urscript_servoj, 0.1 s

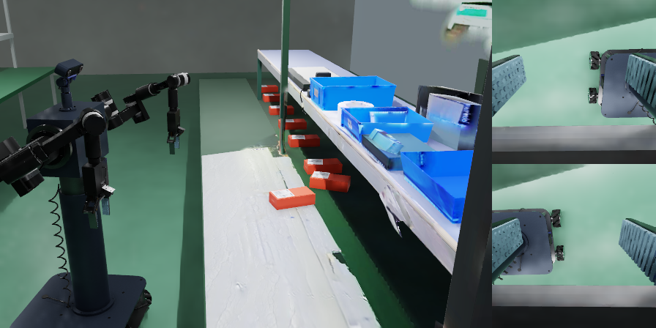R joints 30 3 -114 106 117 34, 320 -432 169, -2 1 -100, -5 -100 -1, 84. L joints -23 8 -111 78 -112 150, 362 427 124, -2 1 -100, -1 -100 -1, 84. Torso joints 81. Base. Camera 914 -1771 873, -8 94 -34, 100 9 0
servoj([0.5210, 0.0527, -1.9930, 1.8524, 2.0388, 0.5927]) # right
rq_move(0) # right
servoj([-0.4047, 0.1434, -1.9292, 1.3605, -1.9464, 2.6116]) # left
rq_move(0) # left
set_torso([0.081])
set_base([0.000, 0.000, 0.0000])

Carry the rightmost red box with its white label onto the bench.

set_base([0.009, 0.004, 0.0021])
